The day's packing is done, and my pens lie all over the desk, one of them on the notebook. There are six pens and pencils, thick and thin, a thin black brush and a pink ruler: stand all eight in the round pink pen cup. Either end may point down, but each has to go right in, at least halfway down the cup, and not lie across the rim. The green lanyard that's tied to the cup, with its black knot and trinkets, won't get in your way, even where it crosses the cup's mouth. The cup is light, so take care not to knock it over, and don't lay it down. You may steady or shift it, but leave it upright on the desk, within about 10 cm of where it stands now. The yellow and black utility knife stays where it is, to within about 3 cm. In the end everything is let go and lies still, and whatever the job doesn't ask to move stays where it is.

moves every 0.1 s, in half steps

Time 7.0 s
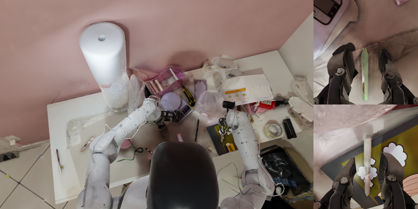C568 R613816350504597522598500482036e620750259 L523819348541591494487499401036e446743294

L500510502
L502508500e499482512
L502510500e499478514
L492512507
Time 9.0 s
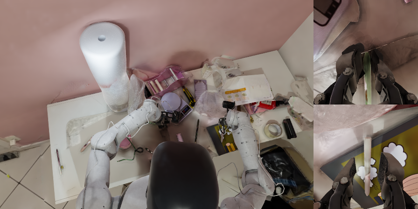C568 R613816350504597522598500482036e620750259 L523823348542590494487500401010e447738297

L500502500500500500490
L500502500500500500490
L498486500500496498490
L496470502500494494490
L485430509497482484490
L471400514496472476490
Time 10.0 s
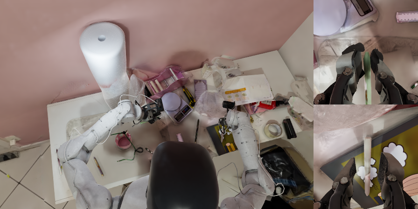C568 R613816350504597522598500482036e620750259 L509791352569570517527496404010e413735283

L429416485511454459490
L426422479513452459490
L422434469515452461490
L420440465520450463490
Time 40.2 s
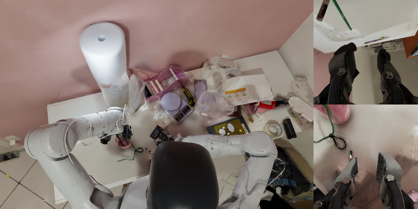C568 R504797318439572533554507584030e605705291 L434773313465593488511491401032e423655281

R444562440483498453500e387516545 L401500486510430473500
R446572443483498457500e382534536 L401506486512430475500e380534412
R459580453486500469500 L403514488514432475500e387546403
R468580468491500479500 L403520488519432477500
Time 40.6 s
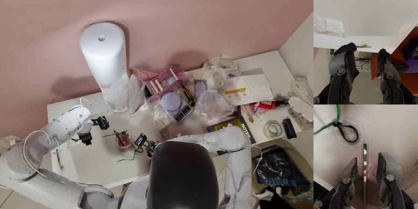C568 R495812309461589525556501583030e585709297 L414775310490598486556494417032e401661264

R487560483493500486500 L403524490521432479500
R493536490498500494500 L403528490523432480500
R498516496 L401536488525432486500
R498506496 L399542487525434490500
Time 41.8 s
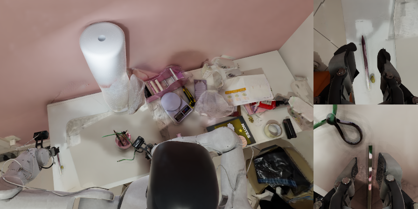C568 R494819307465591523556500583030e579714298 L360812306490592537596500527032e383685243

L479570491506482504500
L493544490502490500500
L496518496
L498508498
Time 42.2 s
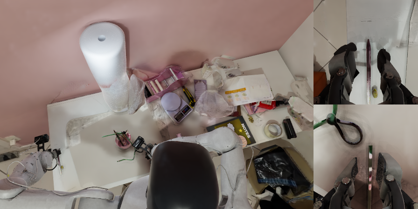C568 R494819307465591523556500583030e579714298 L358820305487592538594500533032e382693243

hold
hold
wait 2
R502506502
R502510504
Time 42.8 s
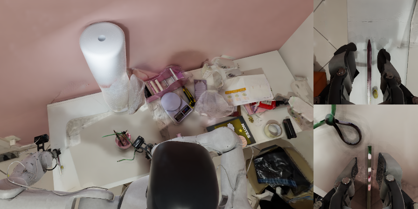C568 R494820307465591524556500583030e579714298 L358820305487592538594500534032e382694243

R502516502
R502520500
R502516498
R502510498
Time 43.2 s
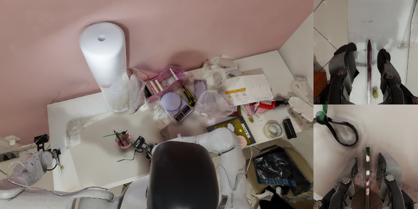C568 R495822308465591524556500583030e578716298 L358820305487592538594500533032e382694243

R500504498498500500469
R500504498498500500469
R500502498500500500482
R500502496500500500495
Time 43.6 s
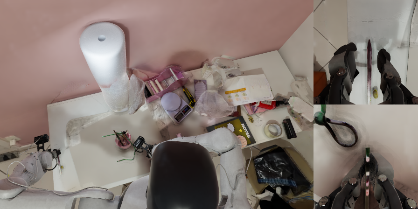C568 R495823308465591524556500583005e578716298 L358820305487592538594500533032e382694243

R500502496498500500495
R500502496498500500495
hold
hold
R498486500500500502495
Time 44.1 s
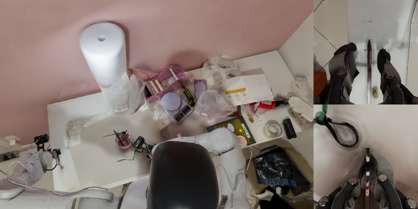C568 R495822308465591523556500583005e579715298 L358820305487592538594500533032e382694243

R496472500502500504495
R483434511509498515495
R471404518514498527495
R460390525518500535495
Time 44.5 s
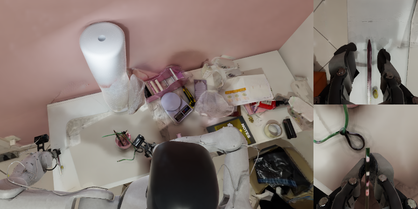C568 R490809309453584529555502584005e585712297 L358820305487592538594500533032e382694243

R454390525521500539495
R447394523523498543495e553518487
R447398523523500545495e547534485
R447406521519502547495
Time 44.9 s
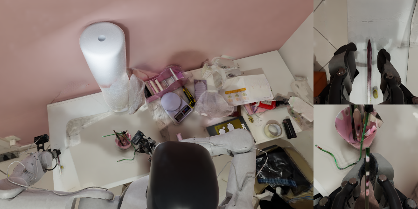C568 R479787314430559540553505585005e594715295 L358820305487592538594500533032e382694243

R445406522521500549495
R443410524523502549495
R444412526521504551495
R442416526521502551495e485574483
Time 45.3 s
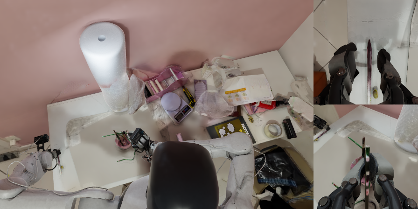C568 R467768319415522548551510586005e594724293 L358820305487592538594500533032e382694243

R439420524523504551495e471580482
R442438526519506551495
R443456522517504547495
R465490516512504529495
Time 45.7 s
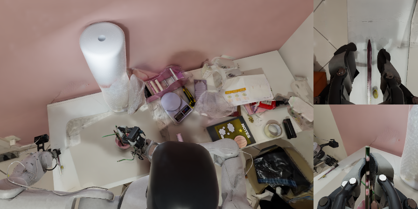C568 R455756324415485551549515586005e586738290 L358820305487592538594500533032e382694243

R484514507505502514495
R496512504502500506495
R498504502
hold
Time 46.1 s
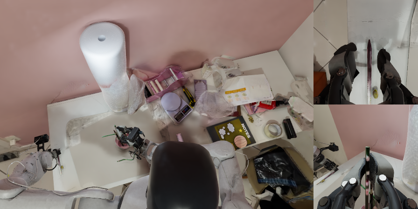C568 R454758324416481551549516586005e583742288 L358820305487592538594500533032e382694243

hold
hold
R500510498 L502506500
R500524498 L504510502
R502552498 L504514502
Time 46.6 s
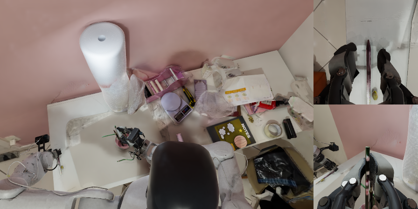C568 R454760324416480551549515586005e582743287 L358821305487592538594500533032e382695243

R502568496 L502516502
R504580496 L500514502
R502578494 L500508500
R502570496e484540469 L498502500500500500468
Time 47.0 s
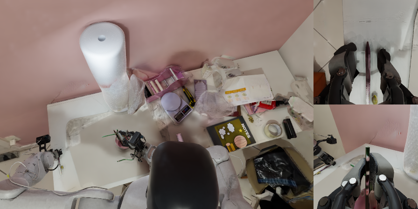C568 R455775323416480550548515586005e578750283 L358824305487592538594500533026e382697243

R502564494e486538469 L500500500500500500468
R504544500 L502500502500500500481
R502524500 L502500502500500500493
R500510500500502500514 L502500500500500500493
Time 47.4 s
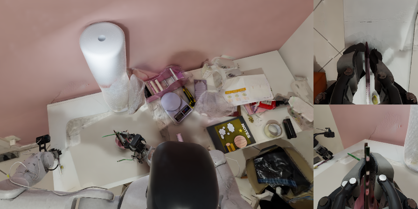C568 R455783323416481551549515586006e576754279 L358824305487592537594500534007e382698243

R500506500500500500512 L500500500500500500493
R500502500500500500509
R500500500
hold
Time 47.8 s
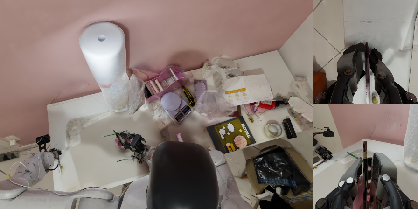C568 R455784323416481551549515586016e576755279 L358824305487592537594500534007e382697243

hold
hold
R510488493500500498500 L504484502504502500493
R521478489498500496500 L508468501506504502493
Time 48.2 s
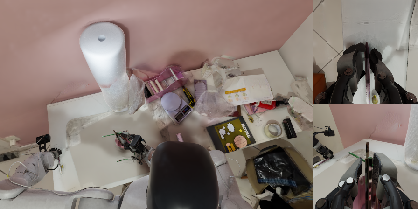C568 R456782321416482551549516586016e580753280 L359822306487591540595499533007e382694243

R563466486493506484500 L530432504514508503493
R599458484488510475500 L555406508522512503493
R619470488482512467538 L575400507526516504493
R626492498477516459538e620438490 L587404506528516502493
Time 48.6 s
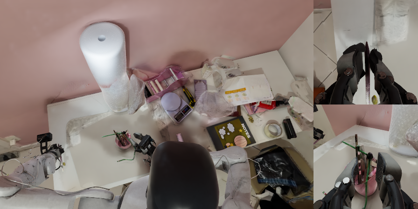C568 R476779319419507559559513579038e600743282 L371803309489582557597497523007e386678244

R625510504473518456525e603442483 L597410510532518500493
R621518512469520458508 L597412516534518500493
R615528517465522458500 L603418513536516498493
R614534521465524456500 L605418515538518498493
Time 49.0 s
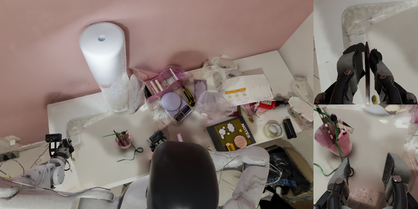C568 R501786320438547563574509566054e615732280 L391784313498563578599492508007e390668243

R608538521463524458500 L607426515540518495493
R606540523461524460500e520462499 L607430517542518493493
R604548525458524465500e512472501 L613438517541518489493
R604554531458526469500 L613442519541516489493
